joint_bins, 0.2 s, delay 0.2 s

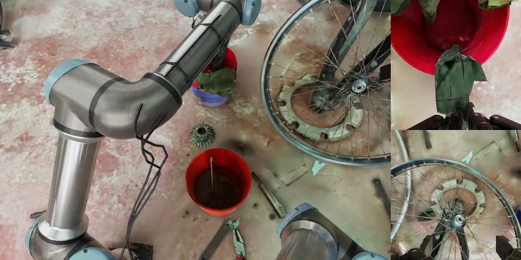R joints 44 -127 110 -95 -71 -40, 373 -377 432, 48 -2 -88, 3 100 -1, 88. L joints 59 -45 46 -106 -89 0, 805 -12 234, 23 -11 -97, 51 86 3, 9. Camera 5 15 882, 49 8 -87, 2 -100 -8

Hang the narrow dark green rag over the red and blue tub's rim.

128 128 128 128 128 128 255 128 129 127 128 128 128 0
